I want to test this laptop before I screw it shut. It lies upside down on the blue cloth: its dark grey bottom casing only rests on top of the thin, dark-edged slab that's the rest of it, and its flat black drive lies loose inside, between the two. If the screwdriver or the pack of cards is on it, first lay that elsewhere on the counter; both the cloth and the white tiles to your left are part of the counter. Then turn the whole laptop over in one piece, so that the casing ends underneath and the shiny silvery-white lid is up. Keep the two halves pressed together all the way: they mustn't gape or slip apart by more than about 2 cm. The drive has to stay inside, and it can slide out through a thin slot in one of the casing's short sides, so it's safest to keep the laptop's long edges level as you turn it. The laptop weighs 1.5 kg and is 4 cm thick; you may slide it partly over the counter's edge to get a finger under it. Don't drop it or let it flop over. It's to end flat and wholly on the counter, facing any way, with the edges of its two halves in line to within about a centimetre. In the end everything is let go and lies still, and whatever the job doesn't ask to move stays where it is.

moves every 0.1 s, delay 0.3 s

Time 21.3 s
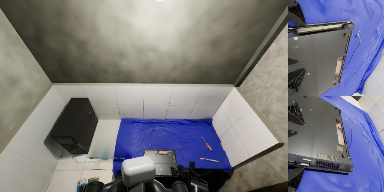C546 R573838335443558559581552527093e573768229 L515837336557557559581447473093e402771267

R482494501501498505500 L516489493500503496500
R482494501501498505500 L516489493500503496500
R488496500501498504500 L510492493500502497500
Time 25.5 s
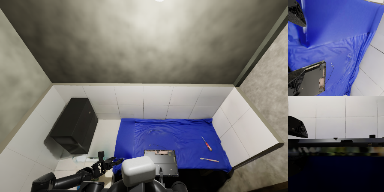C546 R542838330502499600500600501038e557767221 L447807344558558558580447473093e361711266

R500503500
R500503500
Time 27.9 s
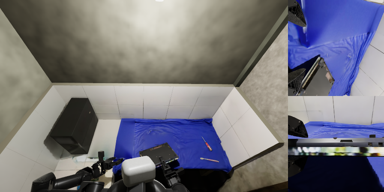C546 R539813347467555577518584448038e602747228 L447807344558558558580447473093e361711266

R503456531491475485490
R503461526492475483490
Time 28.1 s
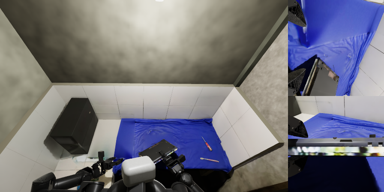C546 R538803356456570557539572442038e613742247 L447807344558558558580447473093e361711266

R500466520493474483490
R497470515494473483490
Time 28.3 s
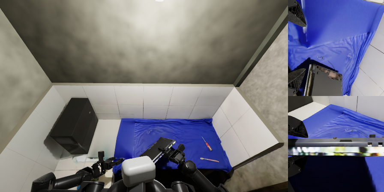C546 R539799358454578543552563442038e616739258 L447807344558558558580447473093e361711266

R496473513496473483490
R496477511497473483490
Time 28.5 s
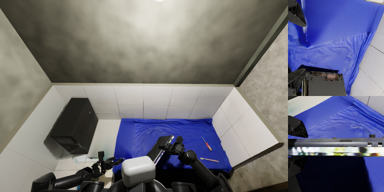C546 R540795359459587527570549448038e616738272 L447807344558558558580447473093e361711266

R496481508498473483490e484463557
R497484506500472482490e489442554
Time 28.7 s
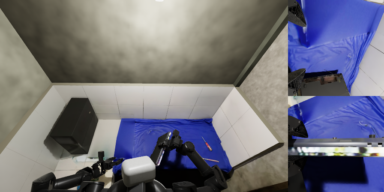C546 R541791360470595510588531465038e610739287 L447807344558558558580447473093e361711266

R503486505502471479490
R506489506504471478490
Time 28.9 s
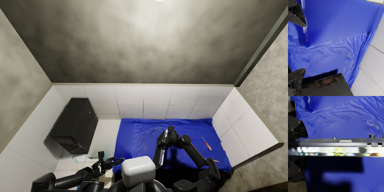C546 R541790360478598503595522478038e607736296 L447807344558558558580447473093e361711266

R502492505506471481490
R501494504508471482490
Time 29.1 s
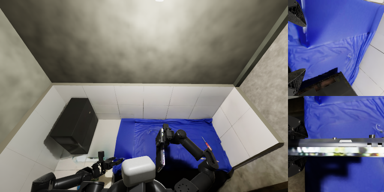C546 R541789359491600498600509498038e605726306 L447807344558558558580447473093e361711266

R503497505510471482490
R501497505511470483490
